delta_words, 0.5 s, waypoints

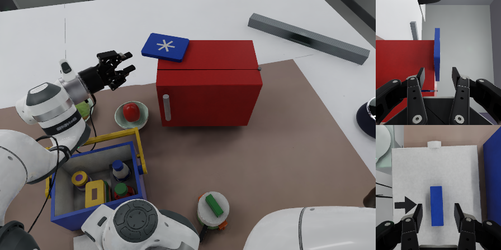R -197 735 66, -34 94 -7, -23 -1 97, 50. L -186 544 609, 78 0 62, 0 -100 0, 51. Camera 834, 0 83 55, 100 0 0

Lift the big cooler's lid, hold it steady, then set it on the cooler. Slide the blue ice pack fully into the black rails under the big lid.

R left 2 down 51 near 3 tipnear 1 ccw 2 tipleft 2 close 1 L right 36 down 1 away 54 ccw 3 close 1
